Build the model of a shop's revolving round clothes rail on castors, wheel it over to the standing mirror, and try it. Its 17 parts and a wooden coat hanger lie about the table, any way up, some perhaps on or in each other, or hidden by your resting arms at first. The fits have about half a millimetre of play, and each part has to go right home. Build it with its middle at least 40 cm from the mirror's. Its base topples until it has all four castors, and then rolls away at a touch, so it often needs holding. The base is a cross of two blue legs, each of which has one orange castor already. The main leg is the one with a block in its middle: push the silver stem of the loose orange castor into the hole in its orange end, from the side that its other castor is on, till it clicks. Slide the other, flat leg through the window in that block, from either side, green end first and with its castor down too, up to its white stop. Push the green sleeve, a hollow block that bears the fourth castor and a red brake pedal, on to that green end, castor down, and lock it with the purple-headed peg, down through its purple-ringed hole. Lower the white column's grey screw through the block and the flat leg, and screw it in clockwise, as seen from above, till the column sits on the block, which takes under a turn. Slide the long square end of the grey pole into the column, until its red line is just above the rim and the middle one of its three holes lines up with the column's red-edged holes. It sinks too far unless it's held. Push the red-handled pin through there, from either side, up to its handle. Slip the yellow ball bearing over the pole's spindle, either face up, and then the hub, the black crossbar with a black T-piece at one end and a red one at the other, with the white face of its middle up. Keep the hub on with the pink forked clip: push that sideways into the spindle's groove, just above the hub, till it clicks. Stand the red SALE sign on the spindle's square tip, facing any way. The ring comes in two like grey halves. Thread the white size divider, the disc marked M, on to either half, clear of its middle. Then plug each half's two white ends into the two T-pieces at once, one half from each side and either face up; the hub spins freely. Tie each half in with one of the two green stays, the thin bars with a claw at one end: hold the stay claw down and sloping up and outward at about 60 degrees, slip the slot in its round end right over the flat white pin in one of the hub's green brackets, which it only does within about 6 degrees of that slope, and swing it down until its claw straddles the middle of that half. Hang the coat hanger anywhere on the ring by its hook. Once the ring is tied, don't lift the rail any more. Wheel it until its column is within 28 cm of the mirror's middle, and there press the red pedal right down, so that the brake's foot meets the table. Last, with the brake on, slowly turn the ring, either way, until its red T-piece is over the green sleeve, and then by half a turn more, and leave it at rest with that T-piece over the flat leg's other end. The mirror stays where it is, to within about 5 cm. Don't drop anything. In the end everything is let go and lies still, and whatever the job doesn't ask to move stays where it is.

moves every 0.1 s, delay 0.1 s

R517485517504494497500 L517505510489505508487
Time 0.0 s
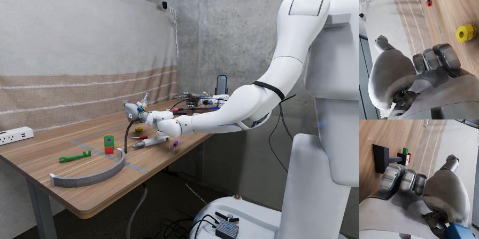C516 R503555570417495445552460424095e646531534 L452546490516489598410539519095e551531383

R533471534508487494500 L534511519478510517487
R544461550514484492490 L542512523475513520487
R545461548516482490490 L544514525474513519492
R547463546519481487491 L544513526474513519490
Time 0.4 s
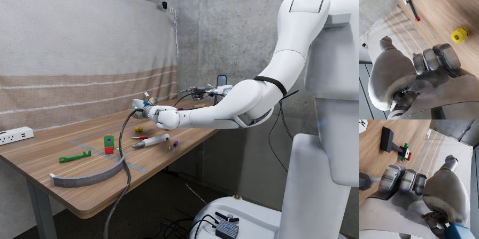C516 R516545580430510429564463432087e652521546 L464551497527524593405524521075e548527377

R549463545521480486495 L544509526475514519492
R548465541524480484492 L543508526475514519490
R547468536526481483494 L544509527475513519493
R544473525527484482491 L545508528475513519491
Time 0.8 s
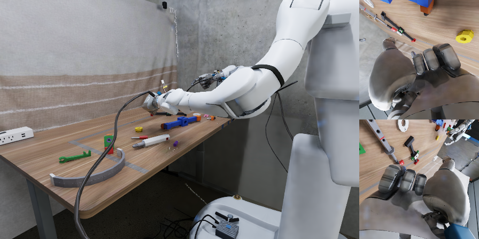C516 R540533595466551421576466445074e655499560 L482557507528569567406505534058e541520373

R541478517529487482493 L547508528475514519494
R537492499530491481490 L546507528475514520490
R534503486531495481493 L546507529475514519492
R531522467530501481490 L548508530476514518500
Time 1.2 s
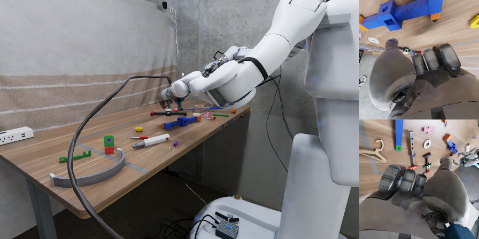C516 R552528599488581443575470441060e661484564 L496562515516592535413496548044e534516380

R527535454528506482493e544500478 L547508529476514518500
R519547440526512486500e539525478 L545510526477513517500
R515549428528517490500e529522483 L541509525478513516500
R510546421523517495500e508507495 L535510520480511515500
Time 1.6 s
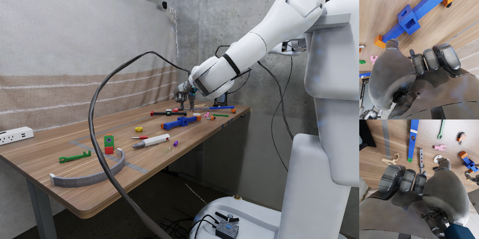C516 R558539589502596471564476427051e673478560 L514566525494600501424495565042e526513401

R505545420519516498500e481519507 L529509518482510515500
R501544427514513499500 L517507510490506508500
R493539431511513502500e456590490 L505502504497502503500
R485534431509512505500e453612470 L497501499
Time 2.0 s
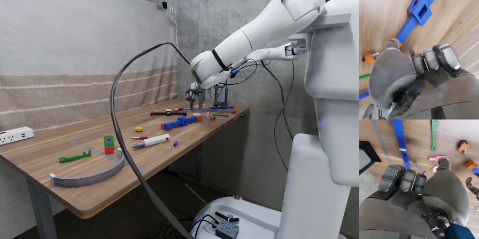C516 R561554572504599490549490413051e672486559 L524568531478596484432497573042e525508418

R478538418504511507500e452622450
R472541407502511509500e450619437
R469544401501511509500e456621412
R473536410499508508500e464597421
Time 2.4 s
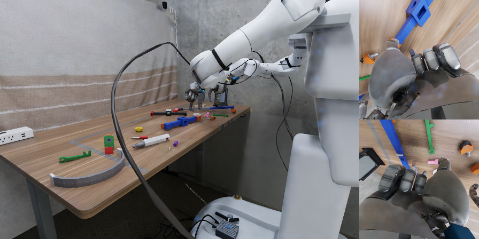C516 R559561566502600500541499409051e664509552 L523568531478596483432497573042e524508418

R482528424498505506500e473569436
R490521442497503503500e482542456
R496515466496501500500e491518479
R499505491
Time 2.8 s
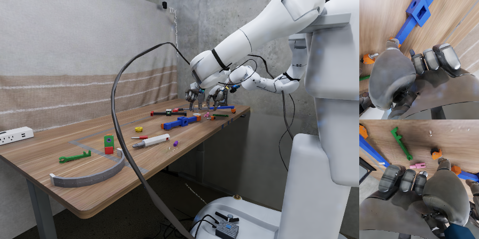C516 R553569546496600500536501407051e657529536 L523568531478596483432497573042e524508419

hold
hold
hold
hold
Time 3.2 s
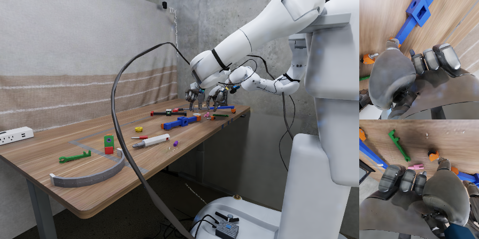C516 R553569545496600499535500406051e656531534 L523568531478596483432497573042e525508418

R501512499499505500500 L498511498499500499500
R501520498499509501500 L496519496
R502520495498506500500 L498517495
R501517495499504500500e504513471 L498515495
R500514498500503500500e506514467 L499515496499500498500
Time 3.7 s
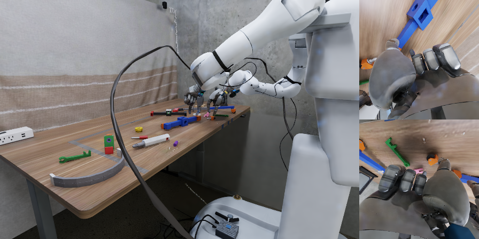C516 R553575545495600499528501404051e655534527 L522573530478596483432498573042e525510417

R503516496498503500500 L499516495
R503510499 L498509497
R501507500e504506480 L498506498
R500507500e505507475 L498507498
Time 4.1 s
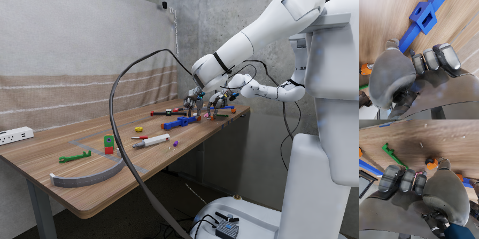C516 R553579544495600499525500403051e657538519 L521578529479596482432499573042e526511416

R503511498 L499508498
R502510499 L499509498
R500507500e502504481 L499507498
R500504500500501500490e502505475 L500505498
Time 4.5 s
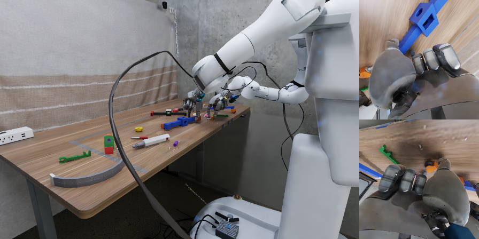C516 R553582544495600499525500403051e658540513 L520580529479596482432499573042e527512416

R503504499499501500490 L500502499
R502503500499501500489 L501501499500500500460
R500502500500500500493e501502486 L501501499500500500460
R499501500500500500465e500502486 L501501499500500500487
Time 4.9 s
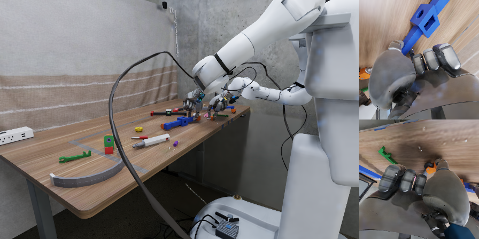C516 R553583544495600498525500403035e659541507 L520581528479596482432499573017e527512416

R502502500499501500467 L501501499500500500487
R502501500500500500475 L501501499500500500487
R501501500500500499475
R501502499500500499475
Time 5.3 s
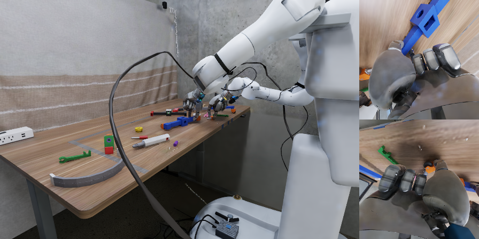C516 R553583544494600499524500403028e659541504 L520581528479596482432499573017e527512416

hold
hold
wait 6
R497487500500499501490 L500488500
R494472501501498501490 L499475499
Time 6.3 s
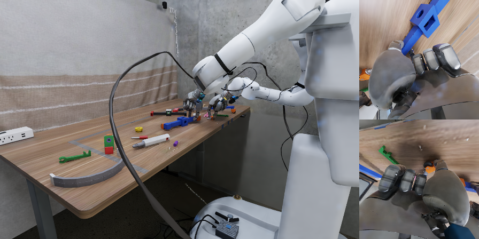C516 R553583544495600498524500403028e659541504 L521581528479596481432500573017e526512415

R484459507504494505490 L494463497502501499490
R476455510505491507490e496499510 L489458493504501498490
R472452512507487509490e501497515 L484456482505502495490
R467450511508484512490 L483454476507504493490
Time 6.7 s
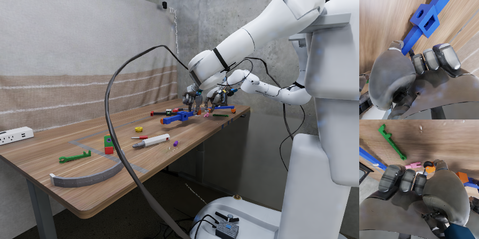C516 R547570545490599501535505406028e658541509 L520570523484597482433503574017e522507408

R467447512511481514490 L478449470509505490490
R468445510512479515490 L479448466511505487490
R471444508513477516490 L478445466513506485490
R472444506514476517490 L481444467514507483490
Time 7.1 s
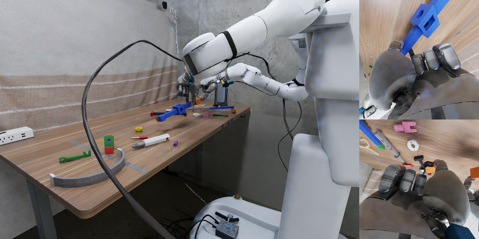C516 R532550546469595506558524422028e663536520 L516553510504600494440507580017e519498386

R477447504515474518490 L483446472515508480490
R480450502515473519490 L485451476515508478490
R486458500516473518490 L494460486516508476490
R489463496516473518490 L502468496516509475490
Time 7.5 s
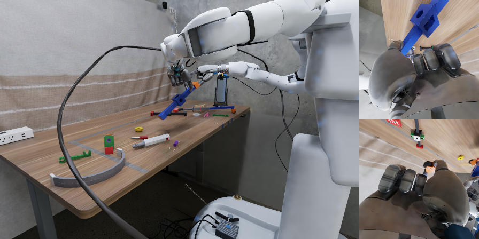C516 R522529543441581504572554456028e670527533 L514533499537592511455508589017e521490371

R494469492515473518490 L512481509515509475490
R498473489514473518490 L518490519514509477490
R503480485513474516490 L525501526511508480490
R506485481512476515490 L527507530510507482490
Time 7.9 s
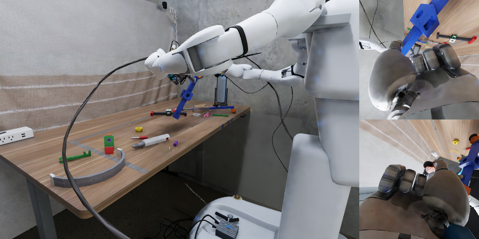C516 R520517536422562491563578498028e667519544 L521525503568570521469502595017e521497379

R509491480510480512490 L517505519505504490490
R510495479508484510490 L505504507
R509497480505490506490 L497498501
R508498481502494503490 L498497501
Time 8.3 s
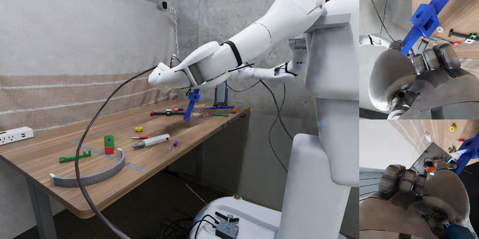C516 R524515528417551477547585523028e661515550 L527527509578559521474500597017e522504388

R506498487501497502490 L498497501
R503500494 L498497501
L498497501
L498497501
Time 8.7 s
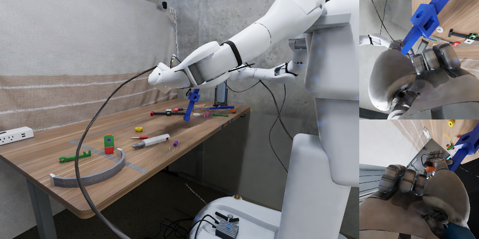C516 R526515524417550475544586526028e661515549 L527527509578559521474500596017e522504388

L498497501
L499497501
L500498501
hold
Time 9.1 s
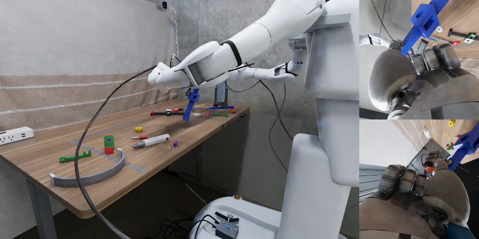C516 R526515524417550474544586526028e661515549 L526526509577560522474499596017e522504388

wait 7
R502502498
R503503496499501500490
R503503497
R502502498
hold
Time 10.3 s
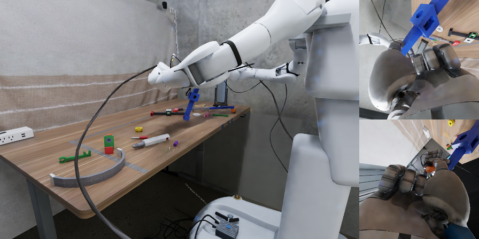C516 R527515523417550475544586525028e662516549 L526526509577560522474499596017e522504388

hold
hold
R500501497
R501501494
R501500495
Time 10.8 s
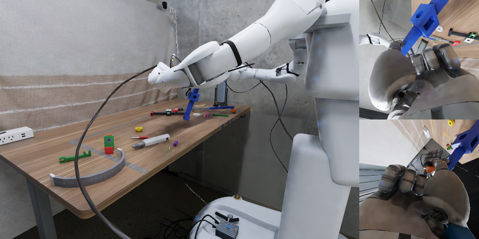C516 R527515522417550475544586525028e663516548 L526526509577560522474499596017e522504388

R502500495
R502500494
R501500494
R501501494
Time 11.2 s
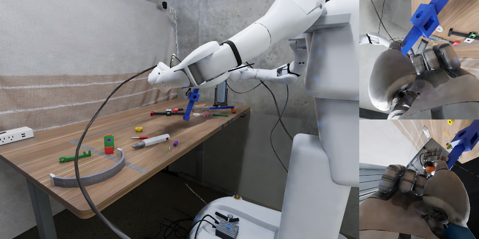C516 R527515520417549475544586525028e664516548 L526526509577560522474499596017e522504388

R502501493
R502501494
R502501493
R502502492
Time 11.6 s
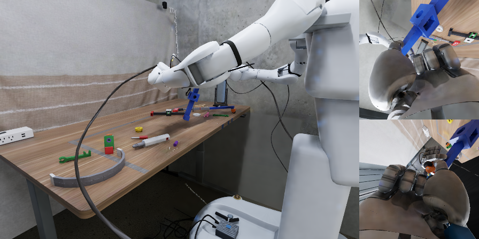C516 R528515518417549475544586525028e665517547 L526526509577560522474499596017e521504388

R502502493
R502501493
R502501493
R502501493
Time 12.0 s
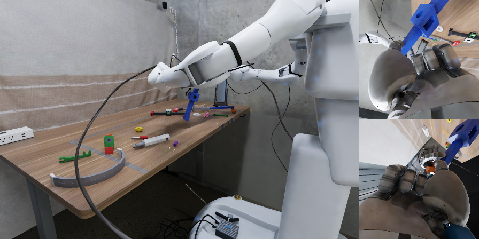C516 R528515516417549476544586525028e665517546 L526526509577560522474499596017e521504388

R500500500500500500490
hold
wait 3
R500500499500500500519
R500500499500500500519
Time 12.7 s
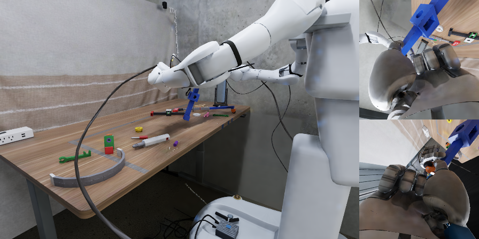C516 R528515516417550476544586525028e666517546 L526526509577560522474499596017e521504388

R500500499500500500517
hold
hold
hold
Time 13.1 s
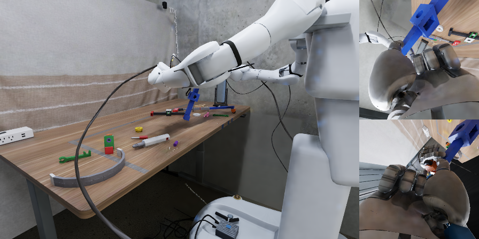C516 R528515516417550476544586525042e667516546 L526526509577560522474499596017e521504388

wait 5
R512493504
R523486508
R530483518499502499500 L497500500499498499490
R532482526498504498500 L495500501499497497490
R533482537497507498500 L490500501497493493490
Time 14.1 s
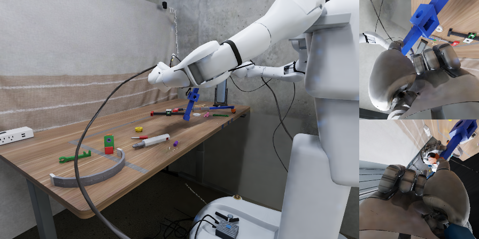C516 R537509521416549476545587522042e674512546 L526526509578559522472500596017e522504387

R534483545496508497500 L486501502494489490490
R536485552494511495500 L481502501492485487490
R536486558494514495500 L479501502491483485490
R537489559492516495500 L476503502489482483490
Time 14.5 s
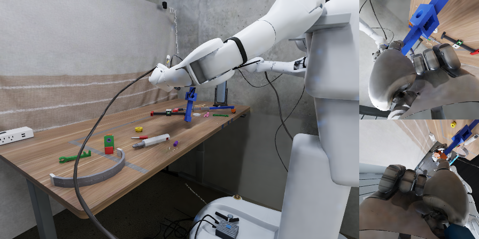C516 R550501538416551483550586509042e687506542 L518526511581548532457515589017e523503381

R537490559491517495500 L476502502489481482490
R538493559490518494500 L475502502489480482490
R538495559489519494500 L474502502488479482490
R538499559488521493500 L474501503488479481490
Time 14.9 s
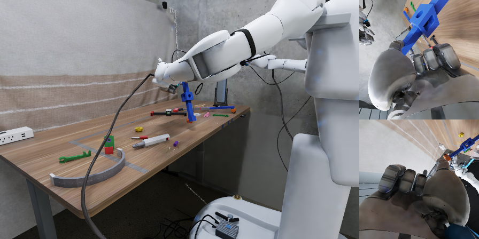C516 R564496561417556495556581484042e699504533 L507527512581533550441542568017e524499374

R538501559487522492500 L474500503488479482490
R538506556486524492500 L475500504489481483490
R537510554486526492500 L476497504490483485490
R534518548484527491500 L486495503495490492490
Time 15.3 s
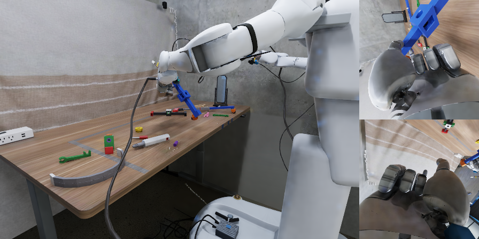C516 R579498585425565509553569450042e707502522 L496529513570522568440569540017e523496372

R530522543483528491500 L496494502
R524531533482529491500 L499497501
R518537525481530491500
R509547512481529491500e495502507
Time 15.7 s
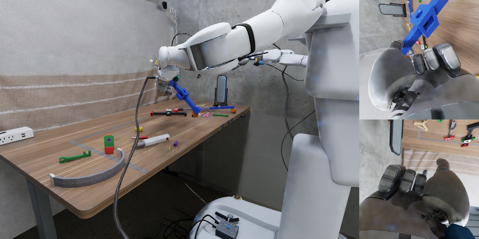C516 R592510604442579520531545416042e711503515 L494528514567521571441573535017e523496373

R501548503483526492500e487503524
R494533495489514495500
R489535490490513496500
R492548492487521494500
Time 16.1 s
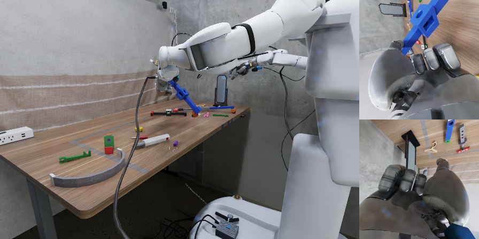C516 R595527607457588520504523403042e706505521 L494528514567521571441573535017e523496373

R484554482486519494500
R478549477489515495500
R482526487495507497500
R482538480491510498500e441567471
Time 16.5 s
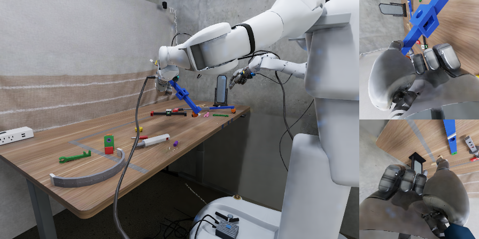C516 R594543605469593517482512402042e692513531 L494528514567521571441573535017e523496373

R477552470489512497500e430568461
R471557463488512497500e428561457
R466560457488511497500e428551455
R470542466491506499500e450531469
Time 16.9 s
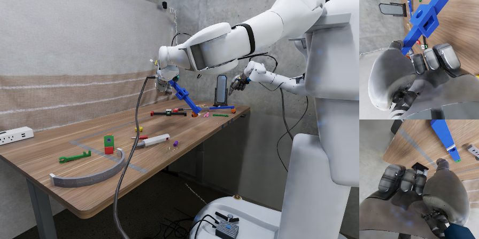C516 R592556599475596515467506406042e676531521 L494528514567521571441573535017e523496373

R478521480494501501500e476512487
R494501499
R498499501
hold
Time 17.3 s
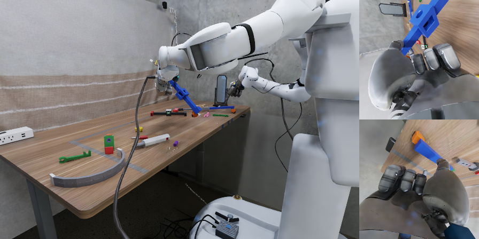C516 R585564592475597509464500407042e665538514 L494528514567521571441573535017e523496373

hold
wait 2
R496511500
R494519500
R496516499e492508478
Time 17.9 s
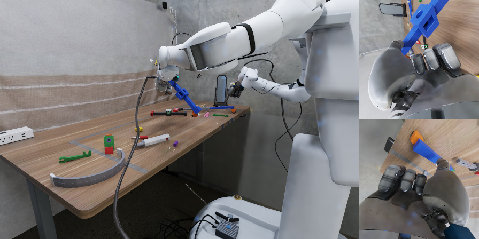C516 R584566593475596509464500407042e664538514 L494528514567521571441573535017e523496373

R497512500e490509473
R499514500
R499514500
R500509501e492505479
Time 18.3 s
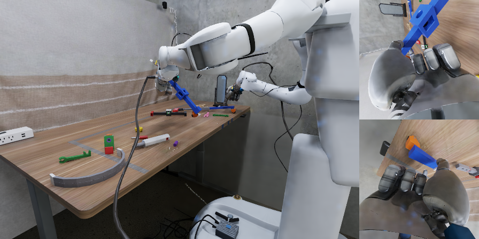C516 R582572592475596509465500406042e661541506 L494528514567521571441573535017e523496373

R500508501e489505475
R501509500
R501509501
R500508501e492502483
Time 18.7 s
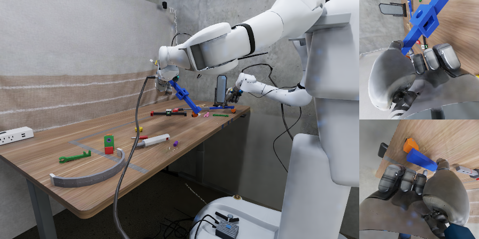C516 R581575593475596509465500406042e657542499 L494528514567521571441573535017e523496373

R500507501e490502481
R501505500
R502502502
R502500502500500500460
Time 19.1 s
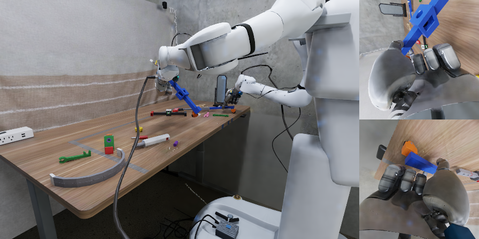C516 R581577593475597509465499406042e655542496 L494528514567521571441573535017e523496373

R501499501500500500460
R501499501500500500478
R501500501501500500478
R501500501501500500478
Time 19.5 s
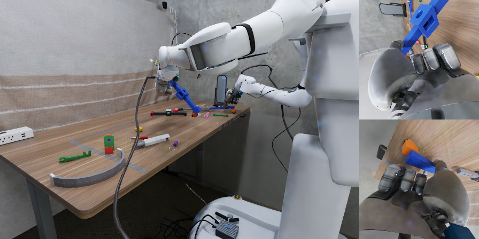C516 R581577593475597509465499406025e655542496 L494528514567521571441573535017e523496373

hold
hold
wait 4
R499487500
R497474500
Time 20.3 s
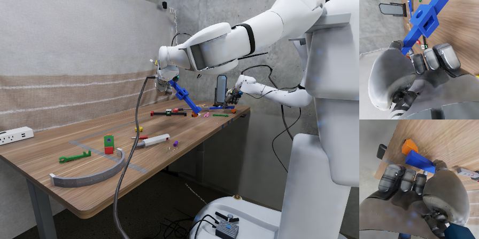C516 R582577593476597509465500406025e656542496 L494528514567521571441573535017e523496373

R485467504504495502490
R475468505506491503490e495500504
R463474502509485504490e502500503
R454476501511481506490
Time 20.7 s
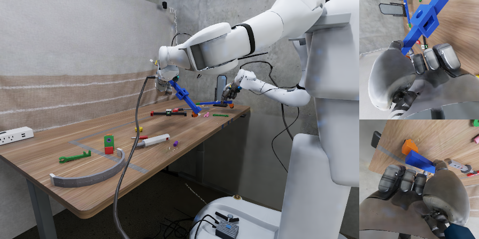C516 R574566593472595511474503403025e656542498 L494528514567521571441573535017e523496373

R451478496514475506490
R450479493516471506490
R458480489517470506490
R464481487518470506490
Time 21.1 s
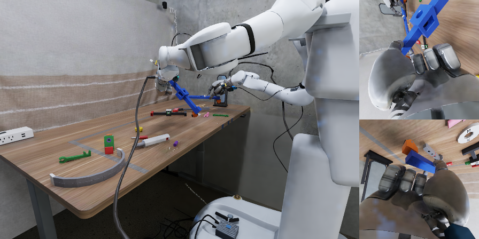C516 R552557589456589515511521403025e663541503 L494528514567521571441573535017e523496373

R471482482518470506490
R475483479518470506490
R483483475518470506490
R488484472517470506490
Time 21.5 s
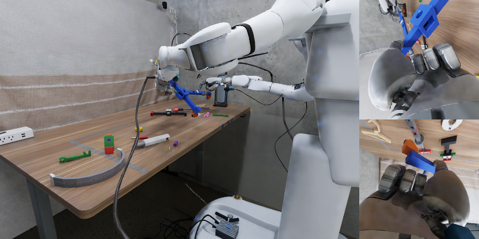C516 R538548579440579512546547425025e673535513 L494528514567521571441573535017e523496373

R496485469516472506490
R500485468516473506490
R503488470513478505490
R504490474510483503490
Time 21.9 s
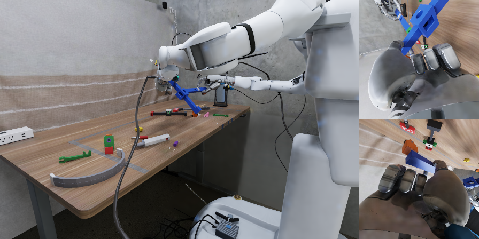C516 R536542564430571502565565460025e678528526 L494528514567521571441573535017e523496373

R501493478506490502490
R497495482504495501490
R497497489502497501490e502496504
R499498496e502496504
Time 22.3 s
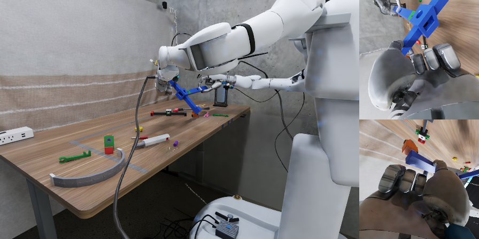C516 R536540555428569498567570474025e679525530 L494528514567521571441573535017e523496373

hold
hold
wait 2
R497501499
R495502497499501501490
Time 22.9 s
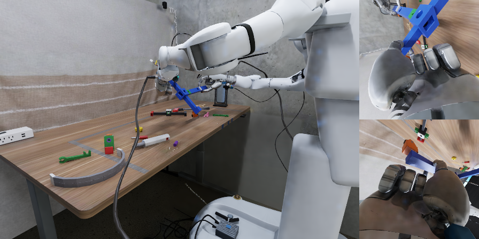C516 R536540554428569498567570475025e679524531 L494528514567521571441573535017e523496373

R494502497
R496500498
R498499500
hold
